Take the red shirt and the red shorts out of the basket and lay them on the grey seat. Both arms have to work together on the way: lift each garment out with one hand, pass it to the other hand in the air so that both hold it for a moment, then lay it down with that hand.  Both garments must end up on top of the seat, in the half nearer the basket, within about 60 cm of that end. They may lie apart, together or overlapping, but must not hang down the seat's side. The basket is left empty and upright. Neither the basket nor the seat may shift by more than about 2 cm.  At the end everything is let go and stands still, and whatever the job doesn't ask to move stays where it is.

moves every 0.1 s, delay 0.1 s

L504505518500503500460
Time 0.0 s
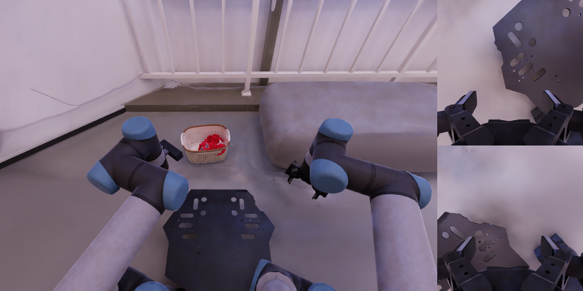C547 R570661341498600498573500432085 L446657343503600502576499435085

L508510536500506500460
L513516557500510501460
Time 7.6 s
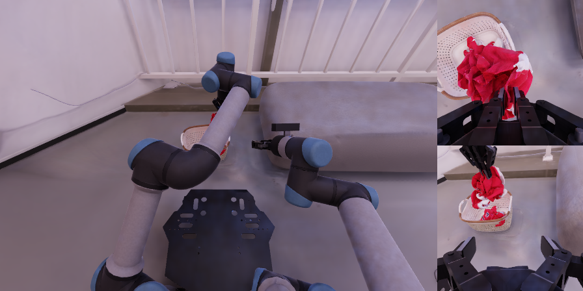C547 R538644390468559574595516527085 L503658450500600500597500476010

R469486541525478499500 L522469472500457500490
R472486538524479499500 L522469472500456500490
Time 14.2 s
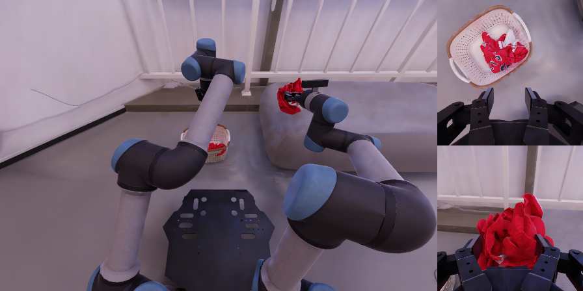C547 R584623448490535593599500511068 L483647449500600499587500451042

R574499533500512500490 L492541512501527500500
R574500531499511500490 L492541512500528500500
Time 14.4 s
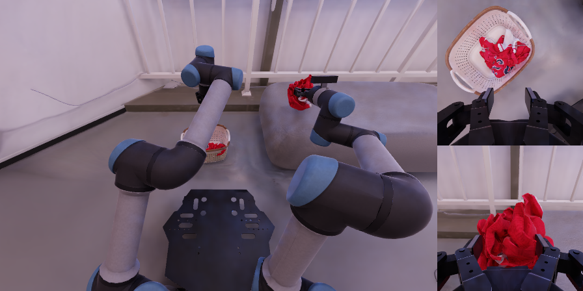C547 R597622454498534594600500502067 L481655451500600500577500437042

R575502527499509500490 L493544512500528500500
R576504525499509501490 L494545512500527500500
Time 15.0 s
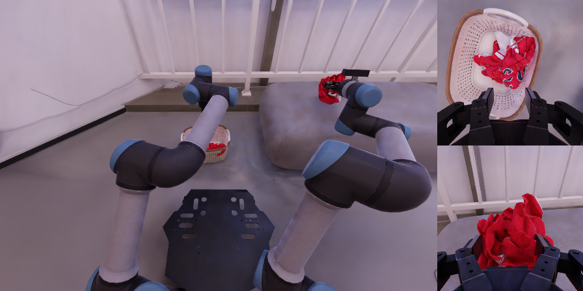C547 R640623467514536592599499485067 L478678458500600500535500406042

R576508520499508501490 L495533508500519500500
R575510519499507500490 L496529507500516500500
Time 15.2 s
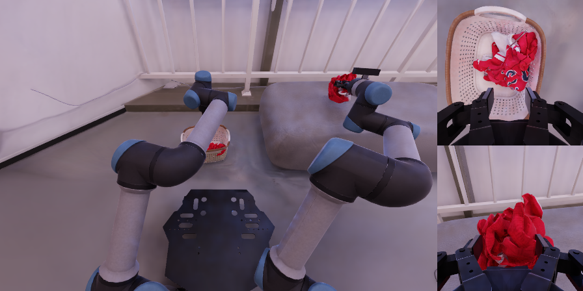C547 R654624470519537591598500480067 L477685460500600500521500402042

R560519515499506500490 L497517504500509500500
R545526510499504500490 L499509502500504500500
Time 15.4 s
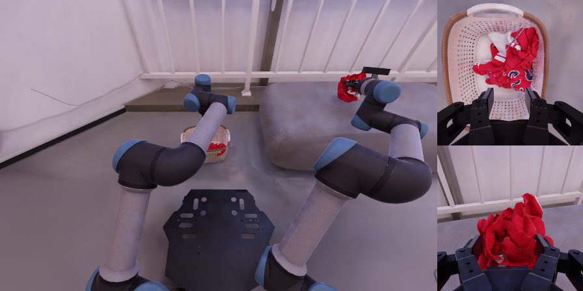C547 R667626473523537590597500476067 L476689461500600500512500401042

R524529506 L500503500
R515525503 L500503500
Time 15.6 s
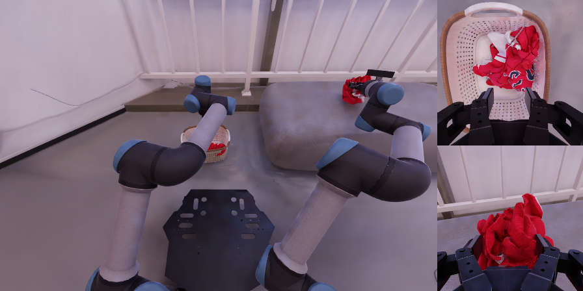C547 R674631474525538589596500473067 L476690461500600500510500401042

R507523502 L500503500
R506523501 L500502500
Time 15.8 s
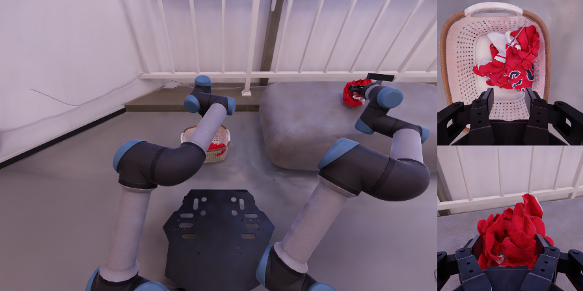C547 R677635475525538589596500473067 L476690461500600500510500401042

R503516501
R501509500
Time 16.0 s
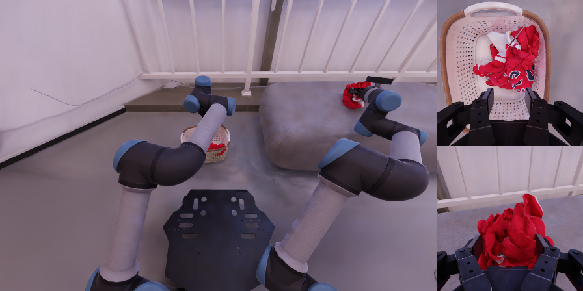C547 R677638475525537589596500473067 L476690461500600500510500401042

R500505500
R500505500
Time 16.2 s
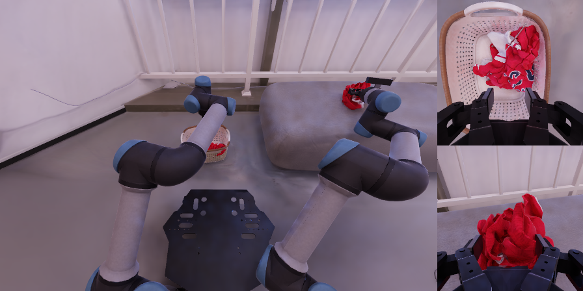C547 R678639475525537589596499473067 L476691461500600500510500401042

R501504501
R501504501
R500504500
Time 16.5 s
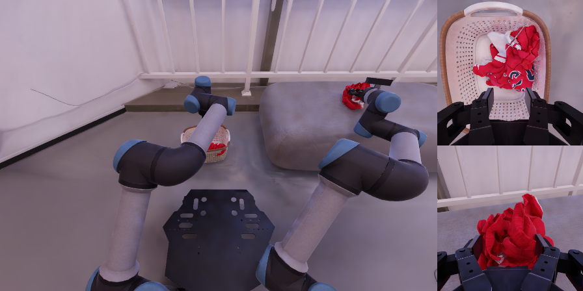C547 R678639475525537589596499473067 L476691461500600500510500401042

R500504500
R500503500
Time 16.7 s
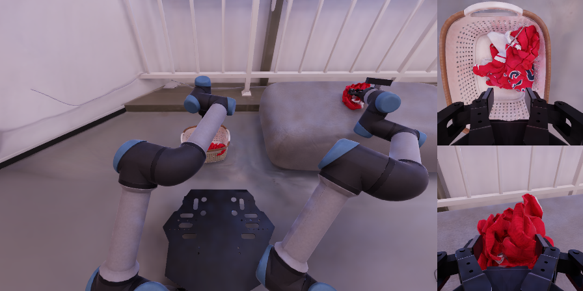C547 R678639475525538589596500473067 L476691461500600500510500401042

hold
hold
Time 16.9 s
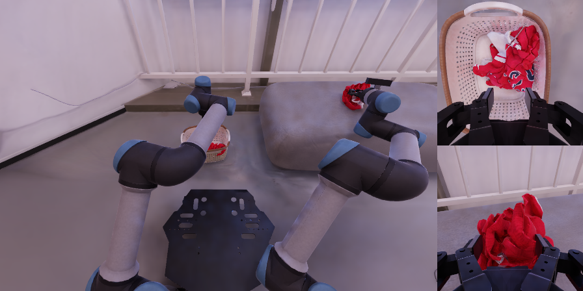C547 R678640475525538589596500473067 L476691461500600500510500401042

hold
R500501500500500500518 L504513500500512500500
R500501500500500500518 L508525500500525500500
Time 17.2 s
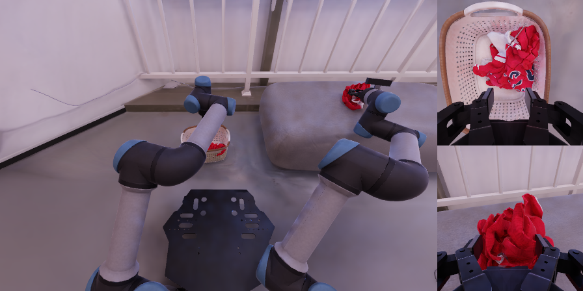C547 R678640475525538589596500473067 L476691461500600500510500401042

R497495491500500500518 L512534500499534500500
R495490482500500500512 L513533500499534500500
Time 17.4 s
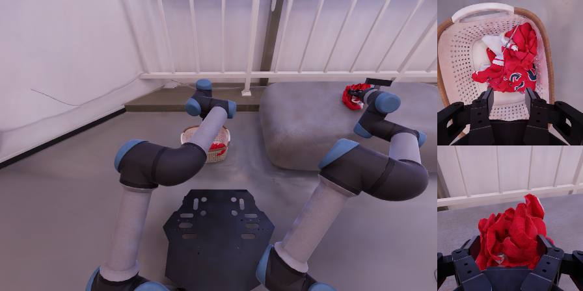C547 R678640475525538589596500473079 L478696461500600500491500400042

R491479470 L513534500500533500500
R489471464 L513534500500533500500
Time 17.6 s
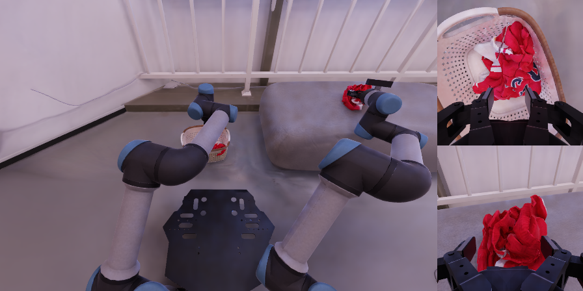C547 R677639471525539589596500473085 L480702461500600499470499405042

R480457457 L510534500500524500500
R474448453 L506534500500515500500
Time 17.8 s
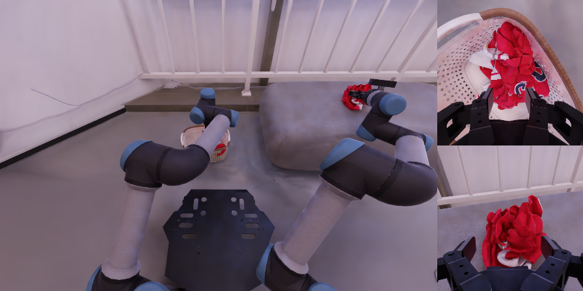C547 R675637466525539589596500473085 L481707461500600500456500410042

R472447457 L503529500500505500500
R475453463 L503523500
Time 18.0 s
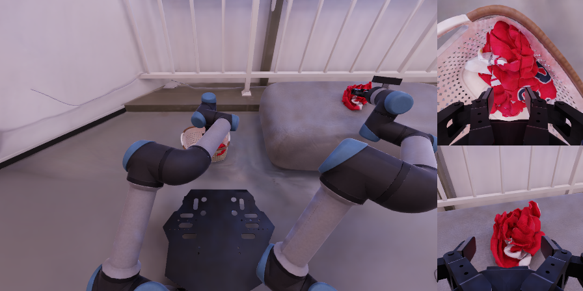C547 R669627457525539589596500473085 L482715461500600500445500416042

R485470480 L502519500
R493482490 L502519500
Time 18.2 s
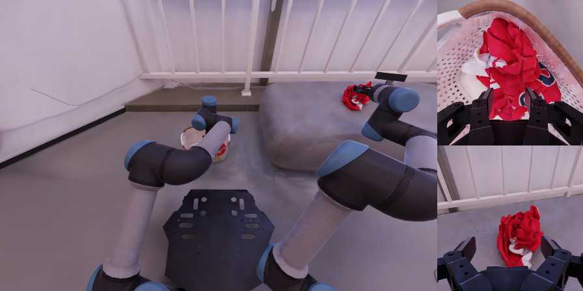C547 R665621451525539589596500473085 L482719461500600499444499417042

R499492498 L502513500
R499492498 L502506500
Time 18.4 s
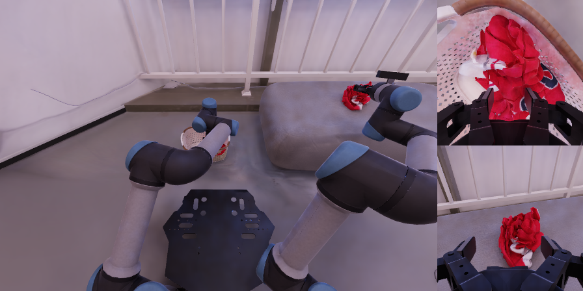C547 R664620450525539589596500473085 L482722461500600499444500417042

R499492498 L501500499
R499492499
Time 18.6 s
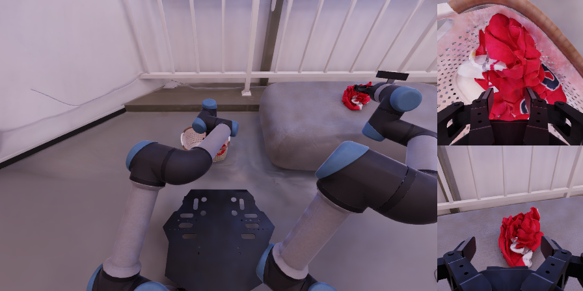C547 R664620450525539589596500473085 L482723461500600499444499417042

R499494499
R499495499
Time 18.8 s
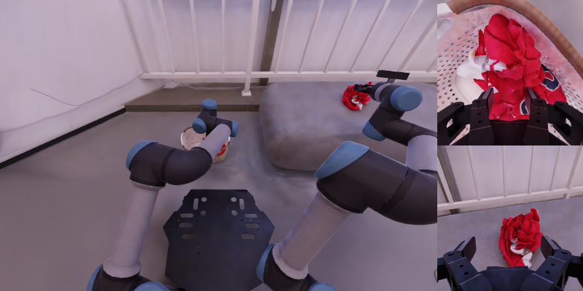C547 R664619450525538589596500473085 L483723461500600499444499417042

R500497499
hold
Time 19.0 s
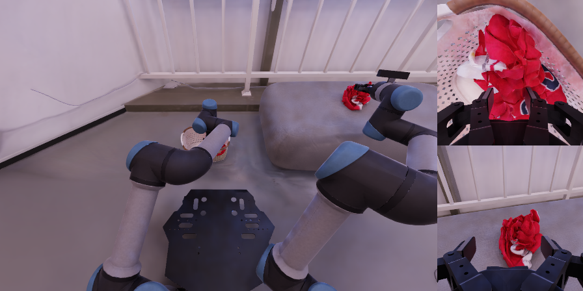C547 R664618450525538589596500473085 L483723461500600499444499417042

hold
hold
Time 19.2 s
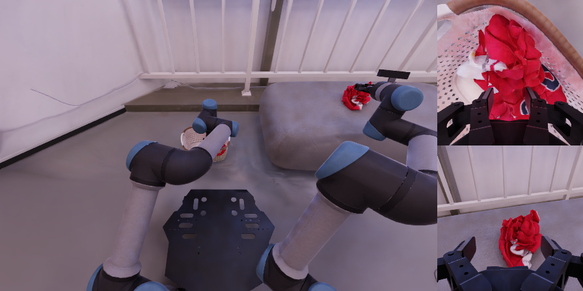C547 R664618449525538589596500473085 L483723461500600499444499417042

hold
hold
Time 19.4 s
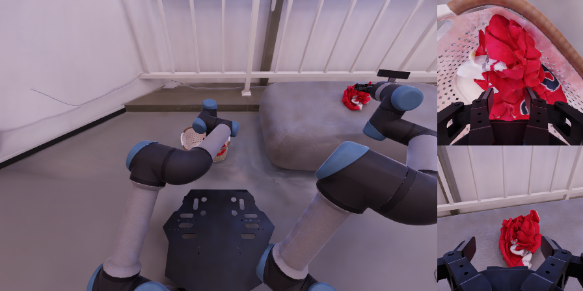C547 R664618449525538589596500473085 L483723461500600499444499417042

hold
hold
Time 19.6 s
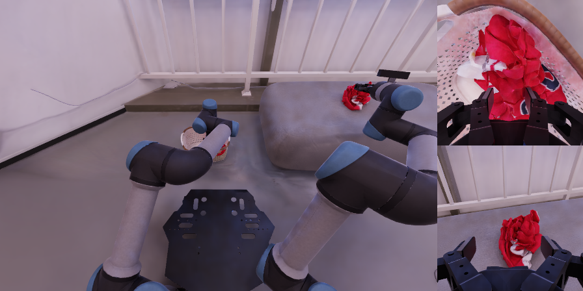C547 R664618449525538589596500473085 L483723461500600499444499417042

hold
hold
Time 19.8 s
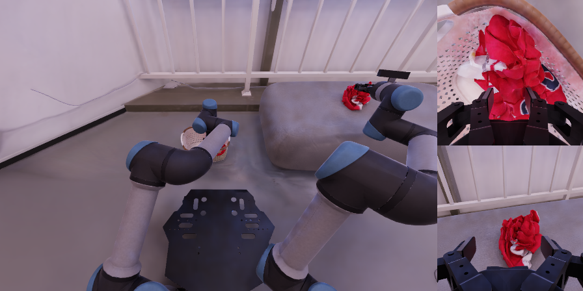C547 R664618449525538589596500473085 L483723461500600499444499417042

hold
hold
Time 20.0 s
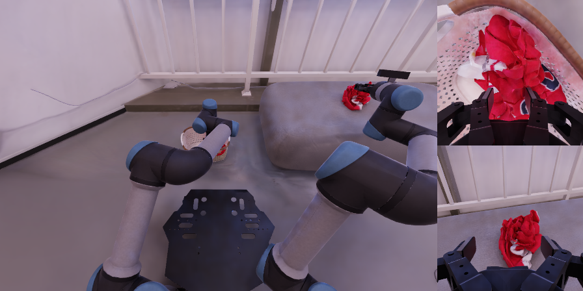C547 R664618449525538589596500473085 L483723461500600499444499417042

hold
hold
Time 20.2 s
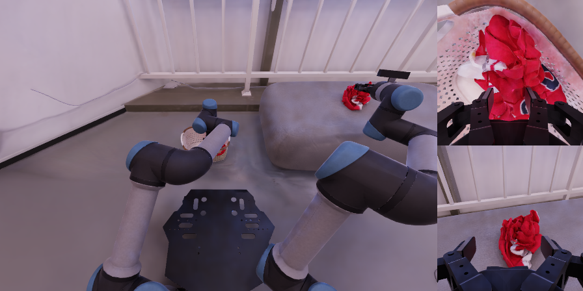C547 R664618449525538589596500473085 L483723461500600499444499417042

hold
hold
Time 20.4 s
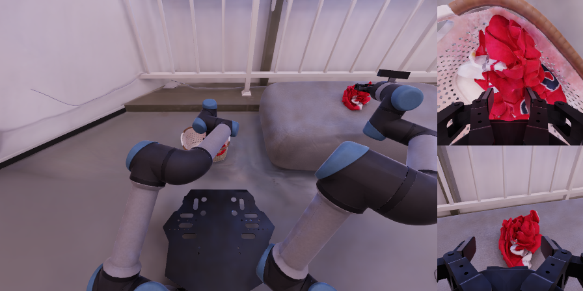C547 R664618449525538589596500473085 L483723461500600499444499417042

L500500500500500500460
L500500500500500500460
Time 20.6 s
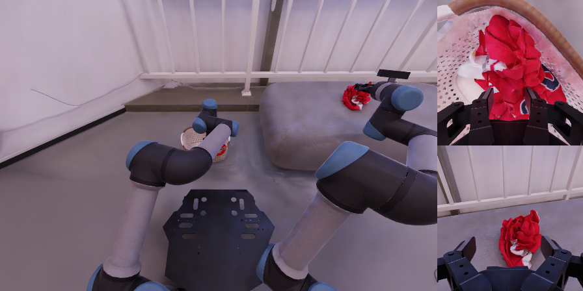C547 R664618449525538589596500473085 L483723461500600499444499417042

L500500500500500500460
L500501500500500500470
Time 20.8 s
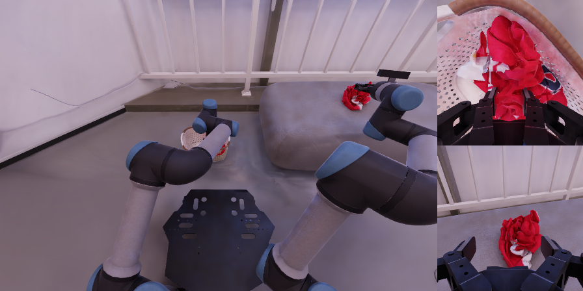C547 R664618449525538589596500473085 L483723461500600499444499417030

L500501500500500500470
L500500500500500500470
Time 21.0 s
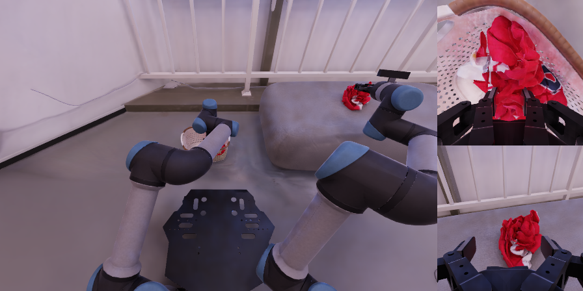C547 R664618449525538589596500473085 L483723461500600499444499417030

hold
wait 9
R481503493500497500500 L498488502
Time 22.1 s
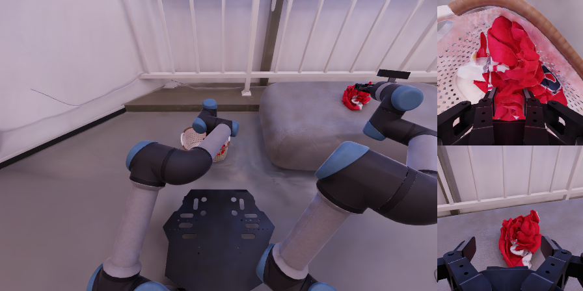C547 R664618449525538589596500473085 L483723461500600499444499417030

R462506485500493500500 L495475503
R440508475501489500500 L493457504
